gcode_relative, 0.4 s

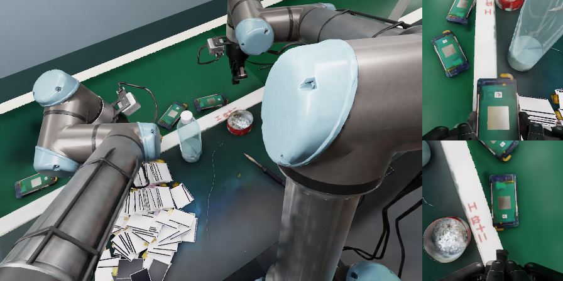R 634 -392 115, 0 -1 -100, 95 -33 0, 0. L 593 -30 99, -1 -33 -94, -100 2 0, 56. Camera 144 1 768, 44 -27 -86, -53 -85 -1

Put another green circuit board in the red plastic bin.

T1 G91 G1 X9.7 Y17.6 Z-11.8 A0.0 B0.0 C0.7 S0.2
T2 G91 G1 X0.3 Y0.0 Z-0.2 A0.0 B0.0 C0.0 S15.6
